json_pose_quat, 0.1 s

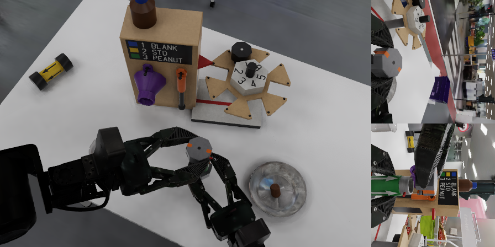R 399 77 138, 64 77 -2, 77 -64 1, 32. L 392 75 202, 70 -65 -29, -68 -73 0, 46. Camera 158 -4 826, 39 19 -90, 43 -90 0
{"right": {"position": [0.399, 0.077, 0.138], "rotation": [0.292, -0.646, -0.305, -0.636], "gripper": 0.032}, "left": {"position": [0.392, 0.075, 0.202], "rotation": [0.217, 0.747, -0.293, 0.556], "gripper": 0.046}}

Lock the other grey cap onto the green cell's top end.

{"right": {"gripper": 0.020}, "left": {"position": [0.397, 0.071, 0.200], "rotation": [0.221, 0.745, -0.293, 0.557], "gripper": 0.034}}
